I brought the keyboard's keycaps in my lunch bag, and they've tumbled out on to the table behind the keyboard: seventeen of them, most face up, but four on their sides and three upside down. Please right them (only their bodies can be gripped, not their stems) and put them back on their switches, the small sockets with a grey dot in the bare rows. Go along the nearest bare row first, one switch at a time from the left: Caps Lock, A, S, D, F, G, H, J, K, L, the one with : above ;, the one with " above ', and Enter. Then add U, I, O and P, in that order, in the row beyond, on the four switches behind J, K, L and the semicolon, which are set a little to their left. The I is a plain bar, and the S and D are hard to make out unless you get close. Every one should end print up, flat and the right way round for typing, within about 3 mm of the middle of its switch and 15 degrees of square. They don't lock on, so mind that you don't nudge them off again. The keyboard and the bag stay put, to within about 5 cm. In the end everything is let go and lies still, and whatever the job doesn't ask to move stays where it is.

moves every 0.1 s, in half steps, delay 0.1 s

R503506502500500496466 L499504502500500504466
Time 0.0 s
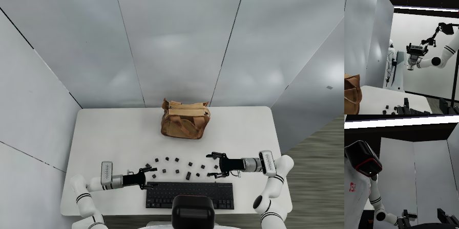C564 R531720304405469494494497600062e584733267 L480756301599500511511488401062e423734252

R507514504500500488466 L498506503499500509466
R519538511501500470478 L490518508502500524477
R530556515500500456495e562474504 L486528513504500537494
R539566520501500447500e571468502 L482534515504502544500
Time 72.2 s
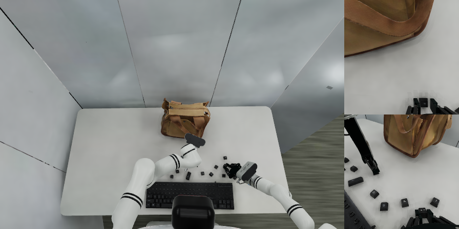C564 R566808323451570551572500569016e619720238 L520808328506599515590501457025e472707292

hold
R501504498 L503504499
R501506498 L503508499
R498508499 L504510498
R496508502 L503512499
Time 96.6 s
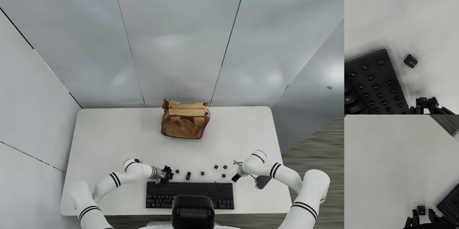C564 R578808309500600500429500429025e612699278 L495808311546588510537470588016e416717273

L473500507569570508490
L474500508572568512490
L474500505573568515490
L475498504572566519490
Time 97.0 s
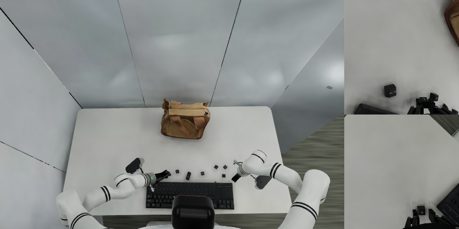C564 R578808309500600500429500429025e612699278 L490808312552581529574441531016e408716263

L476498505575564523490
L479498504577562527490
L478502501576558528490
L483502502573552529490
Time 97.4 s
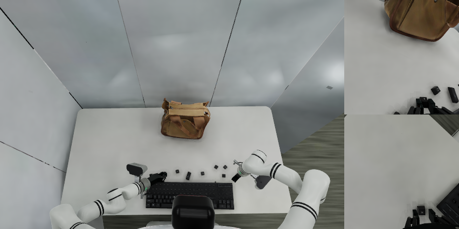C564 R578808309500600500429500429025e612699278 L485807314556569546582459461016e405718251

L483506502571548532490
L491506499547530523490
L496504500523512509490
L501498503511504502490
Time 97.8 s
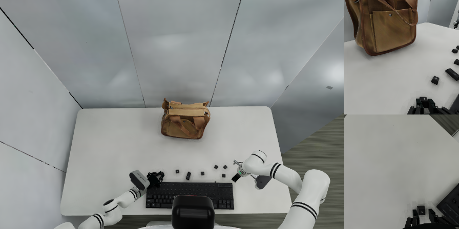C564 R578808309500600500429500429025e612699278 L483809314559559556570498429016e407724239

hold
hold
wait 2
R500504500 L502502504
R498510499 L504504505
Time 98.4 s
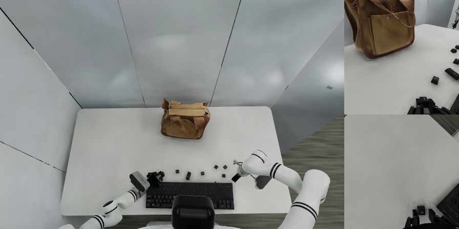C564 R578808309500600500429500429025e612699278 L483809314559557557570500428016e408725237

R499512497 L506506506
R500514496 L506506506
R502512497 L502504504e500498516
R502510497 L501504503e497496517
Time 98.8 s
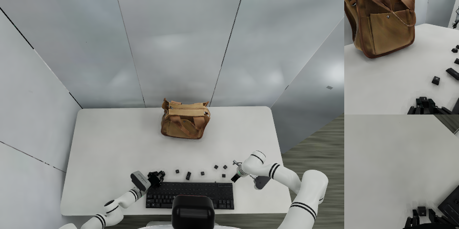C564 R578810309500600500429500429025e612700278 L484810315559557557569501428016e409726238

R501506498500502500480 L499504502497498498514
R501502498500502500480 L497502501500500500513
R501502498500500500489 L497500501500502500510
R501500498500500500493 L497502498
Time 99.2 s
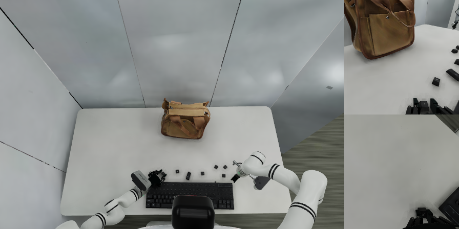C564 R578811309500600500429500430014e611701278 L484810316559557557569500428027e409725240

R501500498498500499493
R501500498498500499493
hold
hold
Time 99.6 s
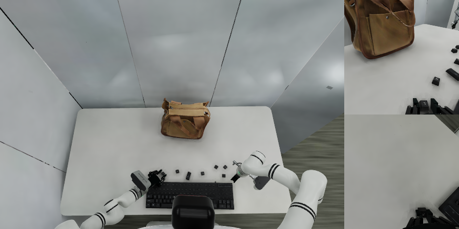C564 R578811309500600500429500430014e611701278 L484810316560557557569500428027e409725241

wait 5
R490488497500496500490 L499490502491494499500
R479476492500494500490 L500478500484490500500
R445460484502484501490 L501466503460474497500
R418448478502474501490 L496466502438456496500
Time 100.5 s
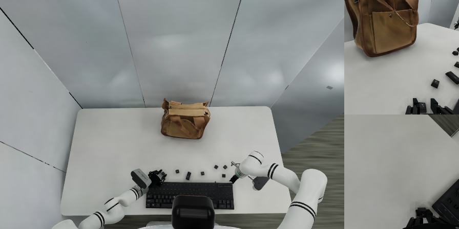C564 R574808307500600499432499427014e610699280 L484807315556563554574491433027e407724242

R399464471502468501490 L496476502432446497500
R395488469501466498490 L497498498430440501500
R386498461500464500490 L506502494434434506500e572546567
R382498464501464503490e417536530 L513496498439432509500
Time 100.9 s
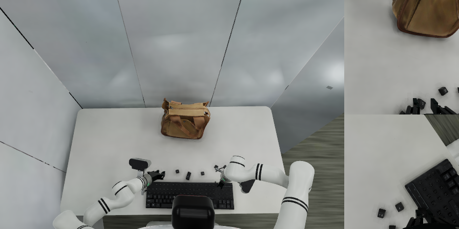C564 R554802300501600500449500414014e601699286 L482805315537585537593468482027e411724252

R385500463499464502490e410536524 L514496496445430512500
R383500462500466500490 L513496498449428516500
R382498461502466501490 L515504495456430520500
R383500459499464502490 L514512496462432522500
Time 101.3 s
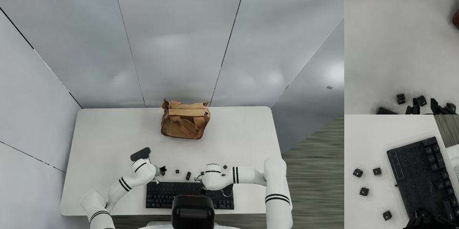C564 R531802293500600500472500404014e582705291 L481805315513598514587483545027e430729269

R390504461500466500490 L514514496477454516500
R393504461499468502490 L513512498489478510500e538480534
R425504470499478502490 L506508497495492504500e510484522
R456502481499488502490
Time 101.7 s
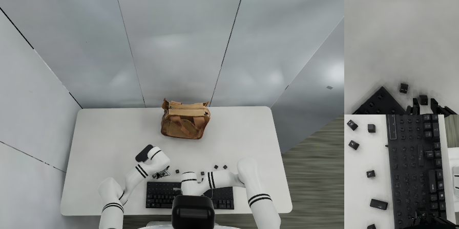C564 R511803286501600500494500400014e562706292 L483808314500600500571500571027e444727279

R481502493
R492500498
hold
hold
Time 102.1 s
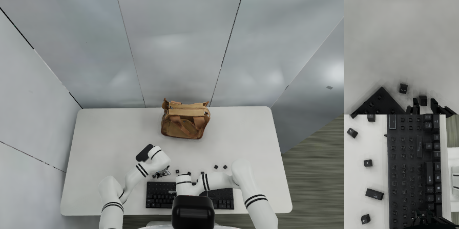C564 R507804285500600500498500400014e558707291 L483808314500600500571500571027e444726280

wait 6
R498504499 L502504501
R498508499 L502508501
R500512500 L503510499
R501514498 L505510499
R502514497 L504510498e498492508
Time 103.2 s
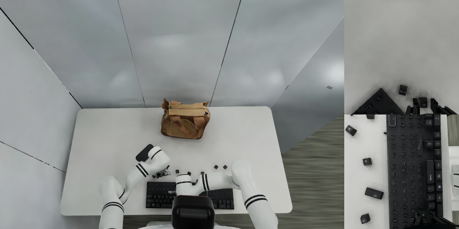C564 R507805285500600500498500400014e558707291 L483809315500600500570500571027e444726280

R500512496e491490504 L504508498e495490509
R501506498500500500505e493488505 L499502502500500500478
L499500502500500500478
L500500500500500500487
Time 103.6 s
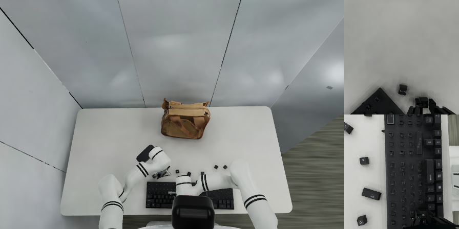C564 R507807284499600499498499400014e557707291 L484811314500600500571500571017e443725281

L500500500500500500492
L500500500500500500492
L500500500500500500492
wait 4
R500500500501500498514
R500500500500500500505
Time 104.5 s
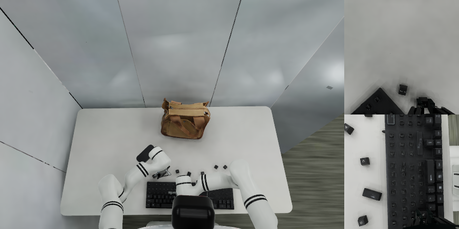C564 R507806285500600500498500400015e557707291 L484811314500600500571500571014e443725281

R501494498
R501490498
R510484506500488500500e505476512
R521478515500476500500e514468515
